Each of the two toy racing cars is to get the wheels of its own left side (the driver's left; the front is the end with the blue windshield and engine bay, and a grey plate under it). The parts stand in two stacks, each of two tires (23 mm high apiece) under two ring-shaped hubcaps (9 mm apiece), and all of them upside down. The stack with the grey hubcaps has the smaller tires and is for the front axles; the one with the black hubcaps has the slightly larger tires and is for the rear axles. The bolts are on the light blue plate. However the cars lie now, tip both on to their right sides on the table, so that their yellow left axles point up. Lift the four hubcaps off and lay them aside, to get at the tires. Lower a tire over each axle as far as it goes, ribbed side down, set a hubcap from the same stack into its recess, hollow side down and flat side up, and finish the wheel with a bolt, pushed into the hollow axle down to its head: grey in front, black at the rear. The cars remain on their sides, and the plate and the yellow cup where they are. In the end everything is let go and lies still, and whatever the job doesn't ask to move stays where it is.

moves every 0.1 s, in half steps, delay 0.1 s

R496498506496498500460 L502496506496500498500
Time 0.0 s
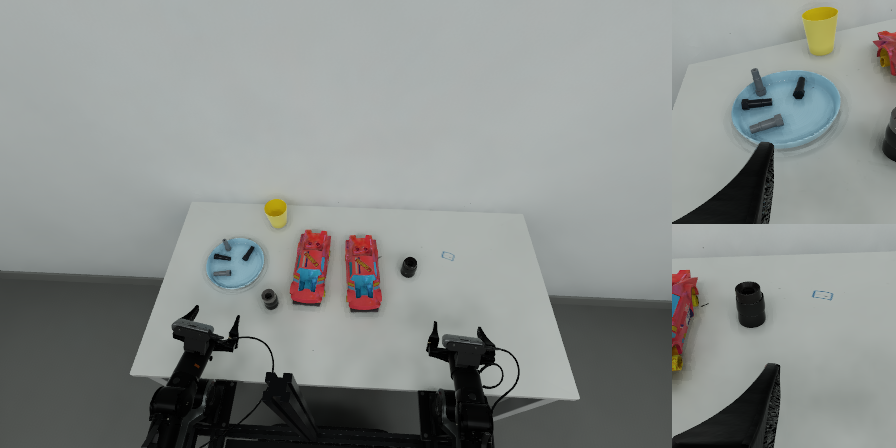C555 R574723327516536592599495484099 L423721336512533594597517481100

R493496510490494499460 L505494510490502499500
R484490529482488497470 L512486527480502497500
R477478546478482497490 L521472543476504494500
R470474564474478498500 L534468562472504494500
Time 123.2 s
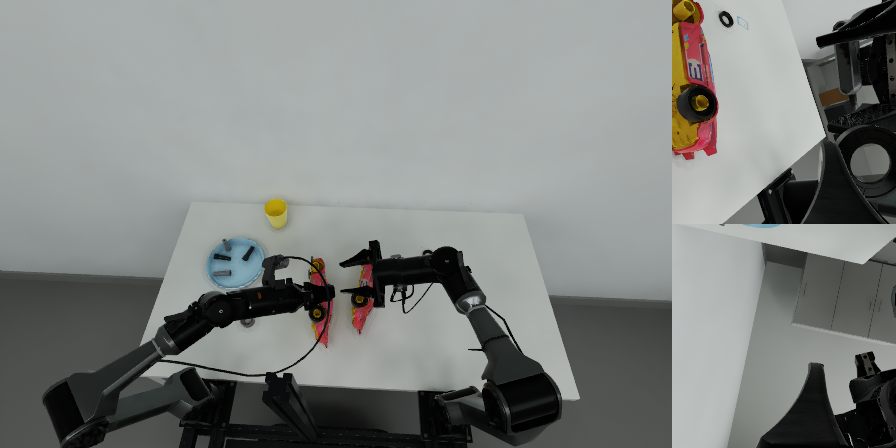C555 R502685342410543507503522402053 L496681331585542531552422466037

R535560554502502466500 L513524521516498525490
R539562554500502466500 L513526523516498525490
R544560555502502464500 L515526523516498525490
R546560557502502464500 L515526523518498525490
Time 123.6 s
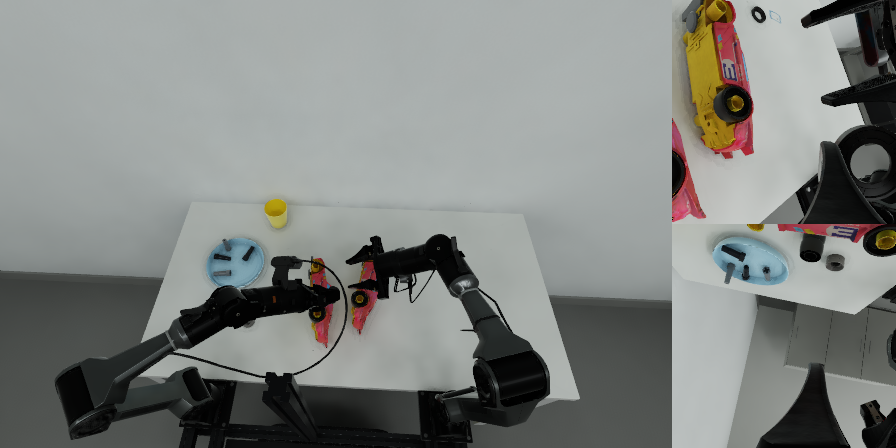C555 R507696350420559506507519402053 L498688333577554533563433462037

R550558557502502464500 L515528521518498525490
R554558557502504464500 L515530521518498527490
R558558557502504464500 L515532521516500527490
R560556556502504466500 L517536519516498529490
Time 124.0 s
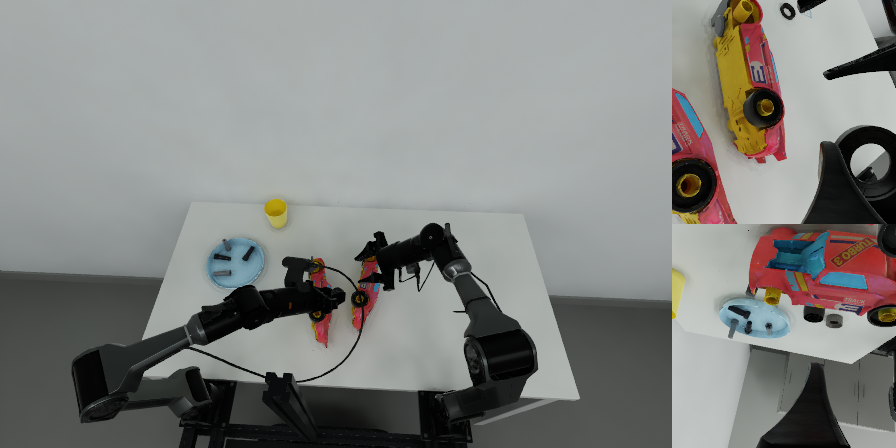C555 R513705357431572505511516402053 L500695335569562537572445458037

R562554556502504466500 L517538519516498529490
R564552558504504464500 L517540519518498529490
R549534543504502474500 L511522517515498519490
R551532543504502476500 L513522515515498519490
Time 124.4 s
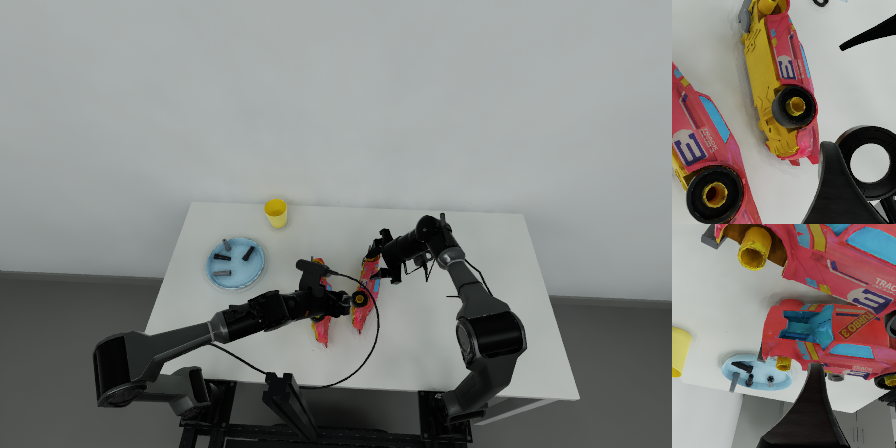C555 R523716365447585503513512402053 L503704338556571542581462455037

R557534547504502474500 L515526513515498521490
R565542554504502468500 L519534515518496525490
R553532543504502474500 L513524513515496519490
R555530543504502474500 L515524513515496519490
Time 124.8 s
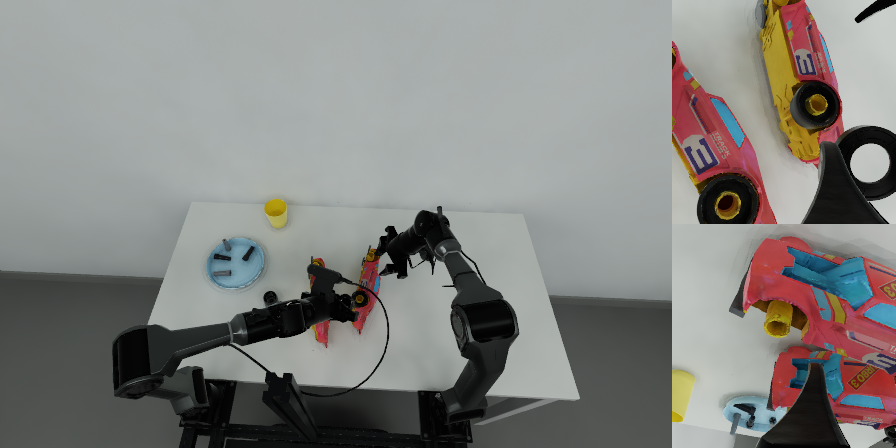C555 R529722370458591503515510402053 L505710338548575546585474453037

R561532546504502472500 L517528511517496521490
R571536552504502468500 L521536511520496525490
R559528540504502474500 L515524511517496517490
R561526540504502474500 L513518515515496513490
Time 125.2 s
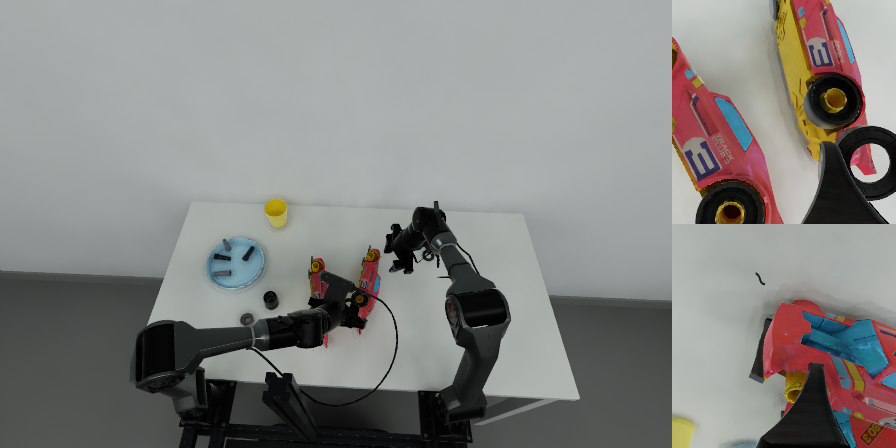C555 R539729377473596502516507402053 L507719339536577552588491453037

R565526544506502472500 L515516519515496511490
R575532551506502468500 L517520521517496513490
R561522542506502476500 L513512517515496509490
R563520544506502474500 L509500519510498505490
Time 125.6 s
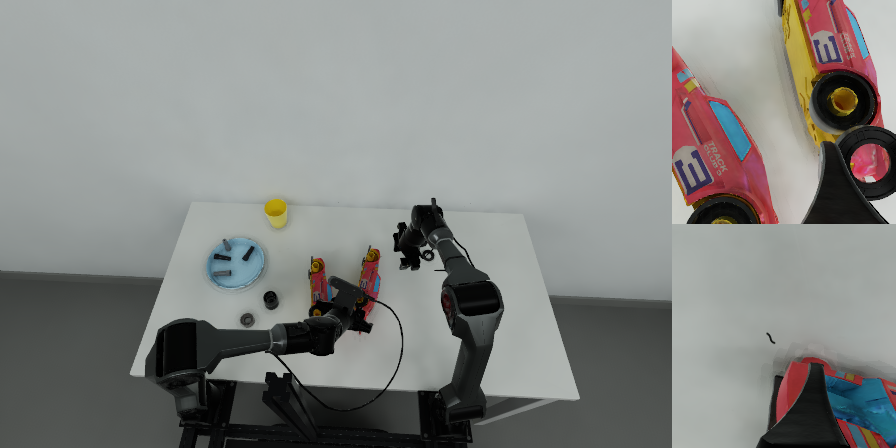C555 R548735382488599502517504402053 L510725340529577557589500454037

R569520548508500471500 L509492519508498500490
R579526553508500465500 L509490521506498500490
R563518542506500474500 L507488522
R559514540506500476500 L507486518
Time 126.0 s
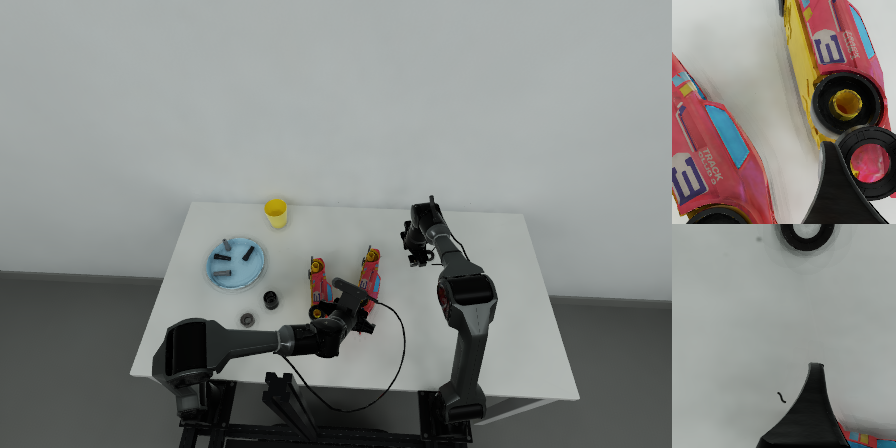C555 R557741387502600501518501402053 L511727341528576558589503454037

R557510541507500478500 L503484514
R557508541509500477500 L503486512
R552506537509500479500 L501486512
R546504533507500482500 L501486512
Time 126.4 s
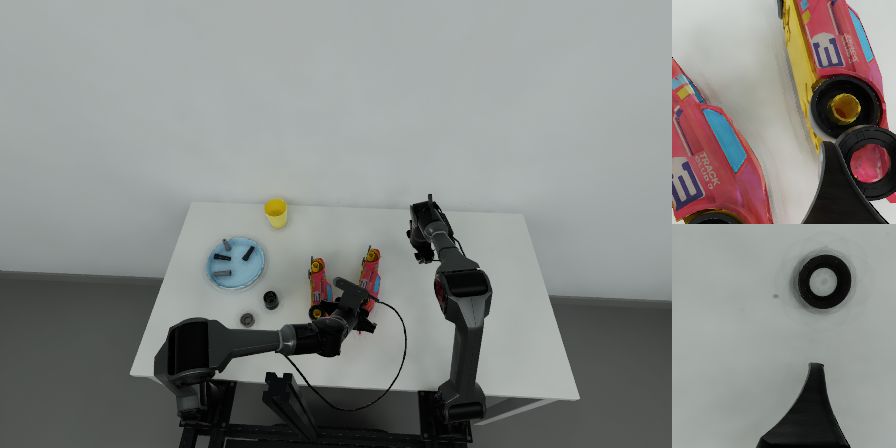C555 R564744391512599502518499402053 L511727341527576558589503454037

R534498528507498488500 L501488510
R530496524507498490500 L500490508
R527496522507498490500 L500494504
R528496524507498490500 L498496502
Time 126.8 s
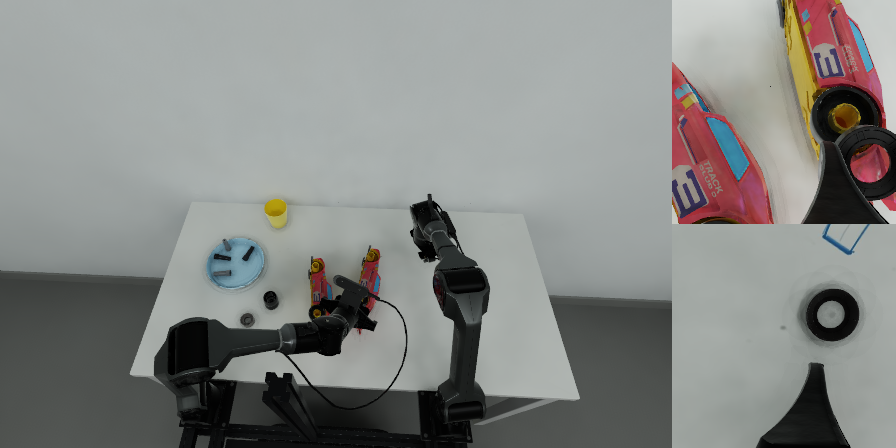C555 R569746394520598502519498402053 L512725343528575560589503455037

R528496524507500490500
R528496524507500492500
R525494522507500492500
R521492519508500494500
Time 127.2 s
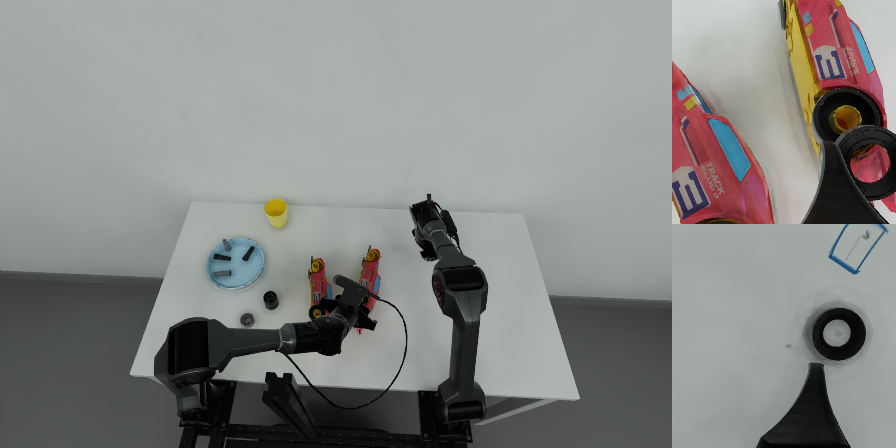C555 R572747395524597502519497402053 L511725343527575560589504455037

R515490517508498496500
R511490515508498496500
R511490515508498498500
R511490513506500498500
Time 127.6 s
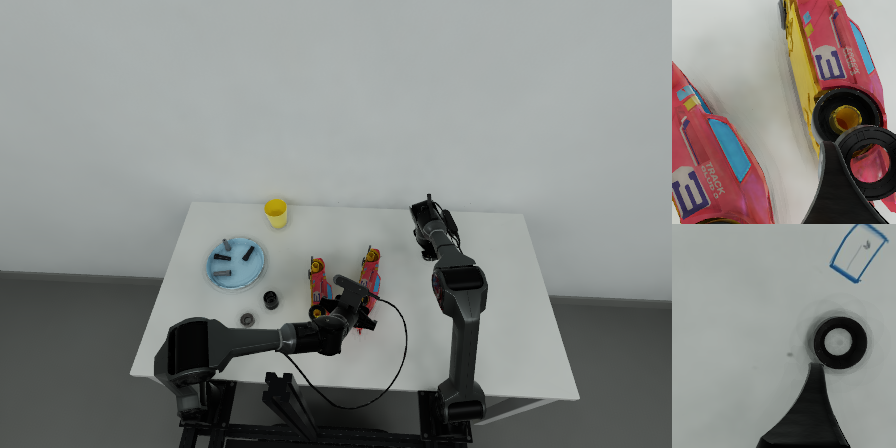C555 R573747396525597502519497402053 L511725343527575560589504455037

R509490513506500498500
R509490511506498498500
R507494510
R502496506
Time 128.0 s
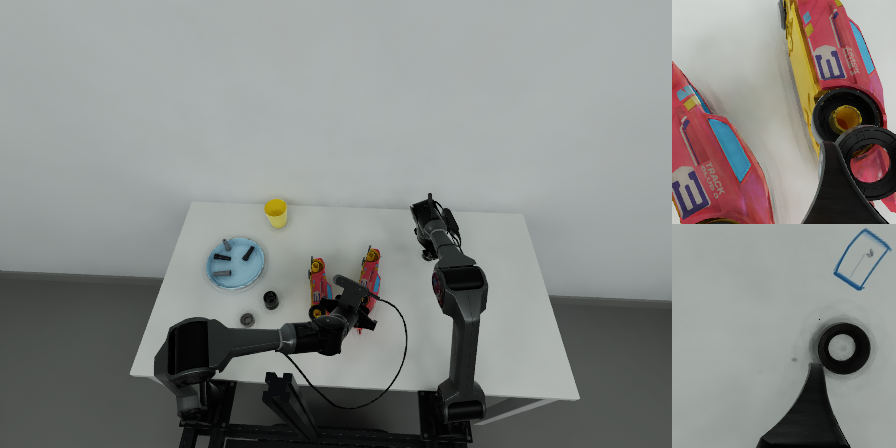C555 R574747397526596504519499402053 L511725343527575560589504455037

R500496502
hold
hold
R500510502 L504502508
R502520502 L507506514
